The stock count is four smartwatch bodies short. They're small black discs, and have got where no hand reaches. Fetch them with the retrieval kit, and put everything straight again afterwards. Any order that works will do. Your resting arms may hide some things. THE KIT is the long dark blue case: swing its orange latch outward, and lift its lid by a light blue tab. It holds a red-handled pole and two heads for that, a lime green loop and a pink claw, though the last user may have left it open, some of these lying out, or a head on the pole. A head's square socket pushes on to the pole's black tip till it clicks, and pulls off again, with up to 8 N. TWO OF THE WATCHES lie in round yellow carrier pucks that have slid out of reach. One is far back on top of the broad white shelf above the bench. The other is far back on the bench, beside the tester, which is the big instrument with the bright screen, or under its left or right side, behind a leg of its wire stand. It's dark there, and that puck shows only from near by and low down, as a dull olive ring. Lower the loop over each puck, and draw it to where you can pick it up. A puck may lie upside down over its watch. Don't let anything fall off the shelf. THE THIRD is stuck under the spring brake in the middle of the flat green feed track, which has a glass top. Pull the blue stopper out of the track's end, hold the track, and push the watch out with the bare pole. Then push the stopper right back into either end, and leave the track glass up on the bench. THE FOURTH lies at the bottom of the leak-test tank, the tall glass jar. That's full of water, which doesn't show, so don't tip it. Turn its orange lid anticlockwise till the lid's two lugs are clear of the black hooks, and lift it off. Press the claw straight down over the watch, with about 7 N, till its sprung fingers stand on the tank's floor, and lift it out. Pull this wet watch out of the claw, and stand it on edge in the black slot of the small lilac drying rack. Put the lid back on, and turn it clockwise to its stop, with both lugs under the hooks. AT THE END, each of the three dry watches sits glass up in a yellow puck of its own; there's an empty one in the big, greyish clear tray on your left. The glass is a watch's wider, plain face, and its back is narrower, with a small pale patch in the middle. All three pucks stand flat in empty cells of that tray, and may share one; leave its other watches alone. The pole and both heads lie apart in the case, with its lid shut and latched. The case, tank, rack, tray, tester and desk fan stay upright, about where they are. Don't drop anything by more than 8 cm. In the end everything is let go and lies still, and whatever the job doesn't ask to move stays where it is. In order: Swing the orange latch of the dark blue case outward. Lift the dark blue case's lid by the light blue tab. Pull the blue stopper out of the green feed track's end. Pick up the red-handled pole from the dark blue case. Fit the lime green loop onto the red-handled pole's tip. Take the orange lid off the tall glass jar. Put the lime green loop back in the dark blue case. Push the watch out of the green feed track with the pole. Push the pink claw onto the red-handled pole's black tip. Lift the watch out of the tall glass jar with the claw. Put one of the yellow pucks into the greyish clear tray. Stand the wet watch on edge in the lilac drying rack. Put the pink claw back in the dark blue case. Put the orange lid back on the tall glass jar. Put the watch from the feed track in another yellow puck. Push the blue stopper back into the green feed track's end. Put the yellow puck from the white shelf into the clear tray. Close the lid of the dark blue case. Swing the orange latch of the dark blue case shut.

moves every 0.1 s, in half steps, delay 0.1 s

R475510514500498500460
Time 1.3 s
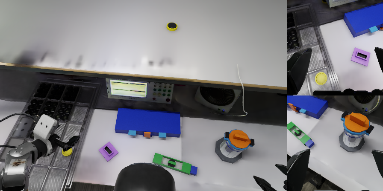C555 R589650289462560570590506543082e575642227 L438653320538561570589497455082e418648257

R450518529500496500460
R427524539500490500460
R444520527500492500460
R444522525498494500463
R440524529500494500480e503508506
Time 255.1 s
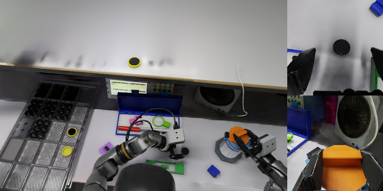C555 R588668328460524589591497542046e576663250 L538693321576565505508498400072e467672298

R501520492494502505490
R501522492492502505490
R501520492494502503490
R501520492494502503490
R501518494494502503490
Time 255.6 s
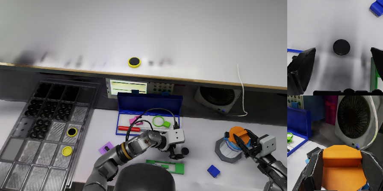C555 R588668328460523589591497541046e576664250 L538693321576565505508498400072e467672298

R501518494494502503490
R500500500500500500490
hold
hold
hold
hold
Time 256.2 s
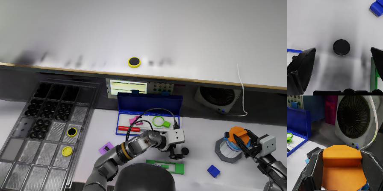C555 R588668328461524589591497541046e576663250 L538693321576565505508498400072e467672298

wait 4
R502500498492502503490
R502496496486504505490
R501496490488502505490
R503496488
R503496488
R503496492
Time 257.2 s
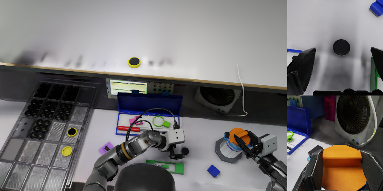C555 R588668327462529588592501540046e577662249 L538693321576565505508498400072e467672298

R502496496
R502496498
R502496498
R502496498
hold
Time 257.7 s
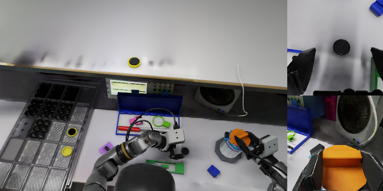C555 R588668326461529587591502541046e577662249 L538693321576565505508498400072e467672298

hold
R502494504
R502494504
R502494504
R503496506
R501496508
R501496508
R501502506
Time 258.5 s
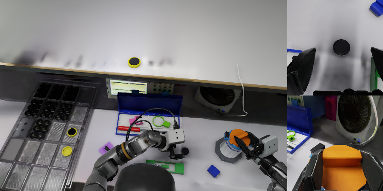C555 R588668326461529587592503540046e577662249 L538693321576565505508498400072e467672298

R500508504
R500508502
R500512500
R500516500
R500516500
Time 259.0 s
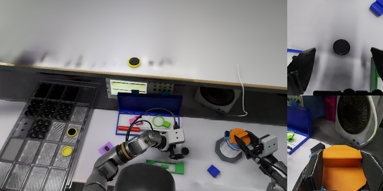C555 R588668327461527588591501541046e577662249 L538693321576565505508498400072e467672298

R500516500
R500514498
R500514498
R500514498
R500514498
R500514498
R500514498
R500514498
R498514498
R498512496
R496510496
R495508494
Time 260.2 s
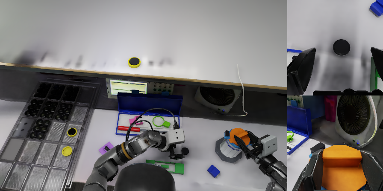C555 R588669327461527588591500541046e576662249 L538693321576565505508498400072e467672298

R495510494
R498512496
R498512498
R498510498
R498510498
R498510498
R498510498
R498510498
R498510498
R498510498
R498510496
R498510496
R497510494
R497512494
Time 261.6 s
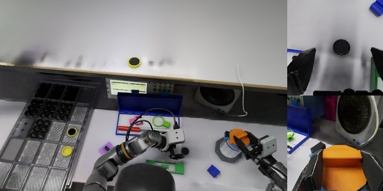C555 R588669326461527588591500541046e576663249 L538693321576565505508498400072e467672298

R497510494
R498510496
R498510496
R498510496
R498510496
R498508498
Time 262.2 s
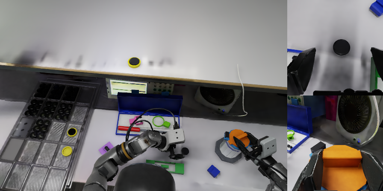C555 R588669326461528588591500541046e576663248 L538693321576565505508498400072e467672298

R498508498
R498508498
R498508498498500502514
R498506496498500502507
R498506496498500502505
R496502496
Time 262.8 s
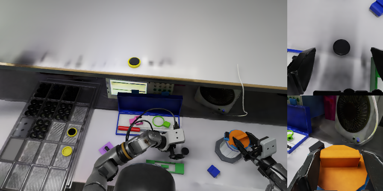C555 R588670326462528588592501539053e576663248 L538693321576565505508498400072e467672298

R496502498
hold
R496500498498500500500
R496498500498502500500
R496498500
R498496500
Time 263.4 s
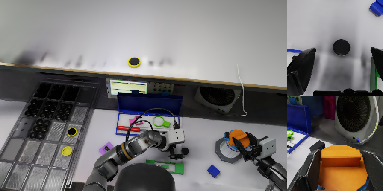C555 R588670326463529588592501538053e576663247 L538693321576565505508498400072e467672298

R498496500502500500460
R498498500502500500460
R498496502502500500460
R498496502502500500460
R500496502502500500460
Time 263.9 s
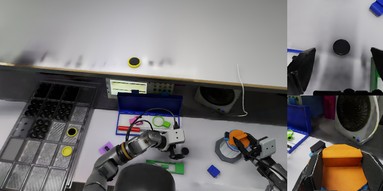C555 R588670326463529588592502538046e576663247 L538693321576565505508498400072e467672298

R500496502
R500498500
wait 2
R500498502500516500490
R502500502500534500490
R500500500500544500490
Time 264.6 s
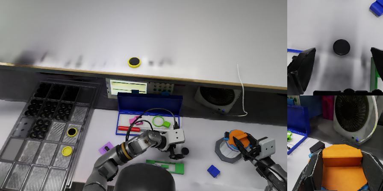C555 R588670326471528592595502530046e575665245 L538693321576565505508498400072e467672298

R500500500498546500490
R502500500498546498490
R502502500498546498490
R502502498498548498490
R502502498498548500490
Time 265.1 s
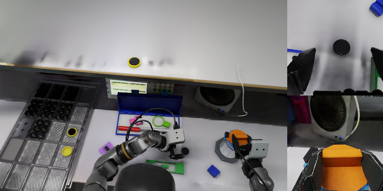C555 R588670326505527596600502494046e570670242 L538693321576565505508498400072e467672298

R500500498498546498490
R500504498496546498490
R498502498496528498490
R498502500498512498490
R498502500498502498523
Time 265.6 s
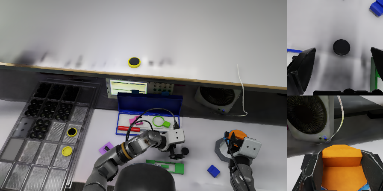C555 R588670325530528591595502468046e565676245 L538693321576565505508498400072e467672298

R498502500498502498523
R498502500500500498519
hold
hold
hold
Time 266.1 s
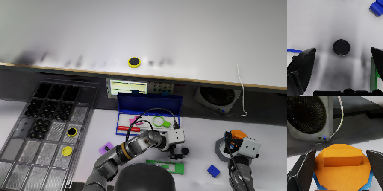C555 R588670325531529591594501467067e565676245 L538693321576565505508498400072e467672298

hold
hold
hold
hold
hold
L510518501500500500475
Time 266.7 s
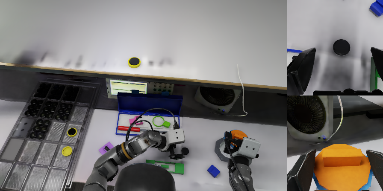C555 R588670325531528591594501467067e565676245 L538693321576565505508498400072e467672298

L518532500500500500475
L518532500500500500486
L514530501
L512528501
L512528501
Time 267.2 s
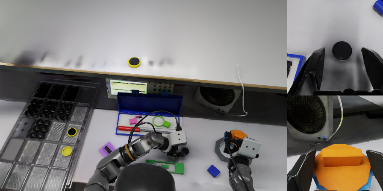C555 R588670325531528591594501467067e565676245 L541698321576564504508498400047e469673297

L508522501
L506520501
L506520499
L506520499
L508520497
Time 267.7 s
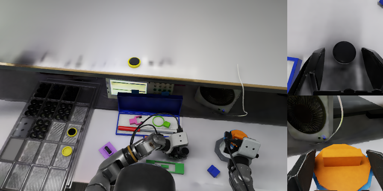C555 R588670325531528591594501467067e565676245 L543702322576564505508498400047e471674296

L506516497
L504510498
L500506498
L500504498500500500460
L500504496500500500460
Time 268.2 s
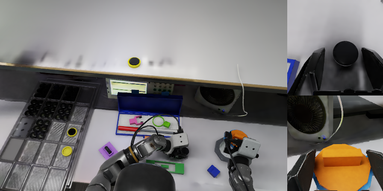C555 R588670325531528591594501467067e565676245 L543704322577564505508498400032e471674296

L500504496500500500468
L500504498500500502472
L500504498500500502472
L500504498500500502472
L498504498
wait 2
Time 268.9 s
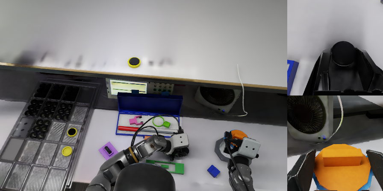C555 R588670325531528591594501467067e565676245 L543704322577564506508499400028e471674296

hold
hold
R500480500 L498486500
R500460500 L500470500
R500446500 L500456502
R500444500 L503442506503500494490
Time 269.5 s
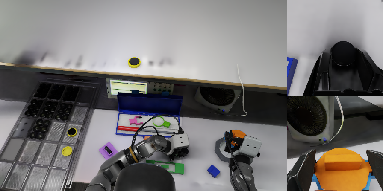C555 R587665325531528591595501467067e567674245 L542702321574567506509498400028e470674296

R487458469490484495500 L465440517503490492490
R473472440481470490500 L424446531503478494490
R461490423473456484500 L395448539501468494490
R453500426473450486500 L389448538503466494490
R456512436471450487500 L382450533503466492490
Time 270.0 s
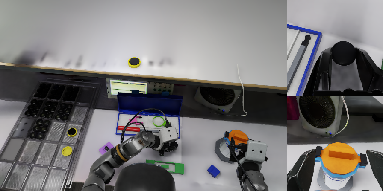C555 R582661314513542590599490490067e572666239 L526694326572567517525498403028e460674295

R461518445471452487500 L378452531505464493490
R468528459469452487500 L376456525505464493490
R471540466467452489500 L375458521505462493490
R478552474465454491500 L373464513505462493490
R480562478461456493500 L368466510508462495490
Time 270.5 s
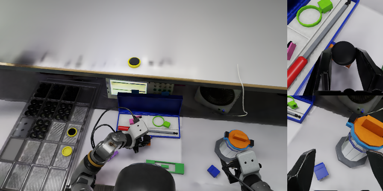C555 R572670304483564575593486533067e574654230 L498690330565567537552498415028e445676286

R484570483459458494500 L370468504508464495490
R489576487457460494500 L367470500510462495490
R493584491455462496500 L369476494508462495490
R495588494453464496500 L367476490510464497490e446480412
R502562496468480499500 L368478486512464499490e452474408
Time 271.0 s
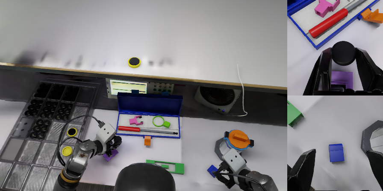C555 R568686303467585542576497565067e579645235 L469689327551567554575496433028e433676269

R507534491482494500500 L370480482512466499490
R509510493 L369484478512464499490
R510498503 L367482474512466501490
R510496505 L367488468510466501490
R511496507 L364494464510466503490
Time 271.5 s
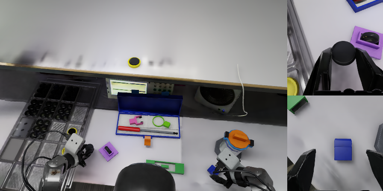C555 R568690302465588533573504568067e580643240 L442691319537566565589495455028e428672250

R509494505 L366498458510466505490
R504496504 L365500454511466507490
R502496504 L409496470507478505490
L451490488507490505490
L482488498505498506490
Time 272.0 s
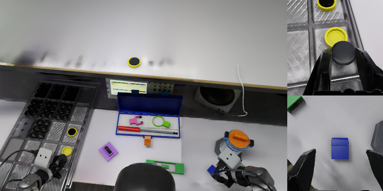C555 R569690302466588534574503567067e580642240 L421693311523564573596495474028e430670239

L488488501505500506490
L490490501
L490490499
L492492499
L496494500
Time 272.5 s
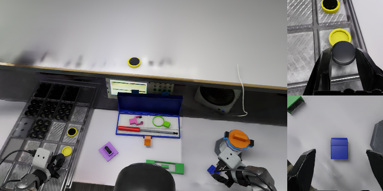C555 R569690302466588534574502567067e580642241 L420692311522563575596498474028e430670239

L498498500
hold
hold
L506506520
L509512535
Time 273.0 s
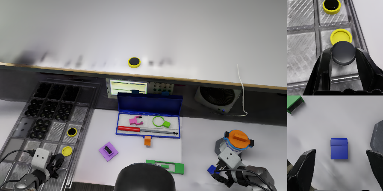C555 R569690302466588534574502567067e580642241 L420691312522563575596499473028e430670240

L511514531
L508520523
L508518523
L508514525
L508514519
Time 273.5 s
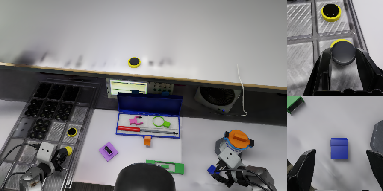C555 R569690302466588534574502567067e580642241 L422693319522562575596498473028e429672244

L505516512
L503518508
L502514504
L504514504
L504516502
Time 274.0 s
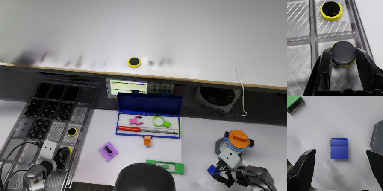C555 R569690302466588534574502567067e580642241 L422696320522563574596498473028e429672246

L504514502
L504508504
L504504504
L504502504500500500514
L504502502500500500514
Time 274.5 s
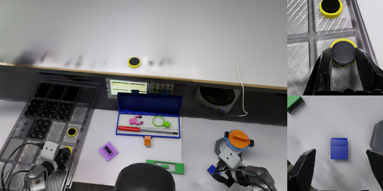C555 R569690302466588534574502567067e580642241 L422698320521563574596498474029e430673246

L504502502500500500512
L504502502
hold
hold
hold
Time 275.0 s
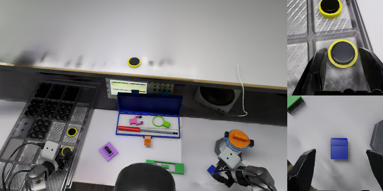C555 R569690302466588534574502567067e580642241 L423698320521563574596498474041e429673246

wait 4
L500480500
R500500498 L500460500
L498444500
L500440500
L540450494502518496531
L579458489504534496531
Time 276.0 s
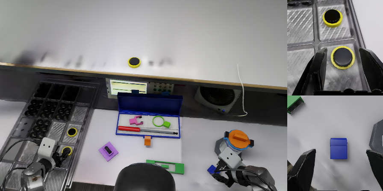C555 R569690302466588534574502567067e580642240 L423689320522564574596499472054e427670247

L615470484503550494517
L629476480503556494500
L637484478501560494500
L639490478501562494500
L639494478503562494500
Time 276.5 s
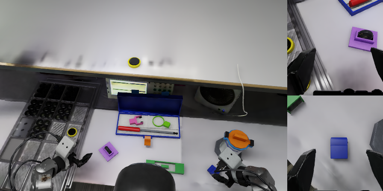C555 R569690302466588534574502567067e580642240 L449684316551560561578498437071e426670249

L638500476501562492500
L638508474501562492500
L638514472499562494500
L636522468497562494500
L634526468497560494500
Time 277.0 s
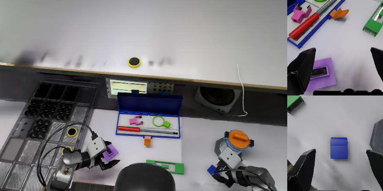C555 R569690302466588534574502567067e580642240 L479684312576555533541498409071e428672260

L632534468498560496500
L628540471498558496500
L626548469496558498500
L624550469496556498500
L578540475496538500500
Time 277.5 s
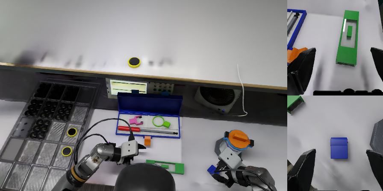C555 R569690302466588534574502567067e580642240 L507689308586551498498499400071e435675276

L535526483496518502500
L503512494
hold
hold
L504498500
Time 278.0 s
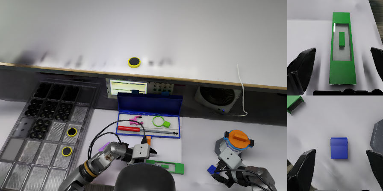C555 R569690302466588534574502567067e580642240 L511693306585553491491497400071e439677281

L502498500
hold
hold
hold
hold
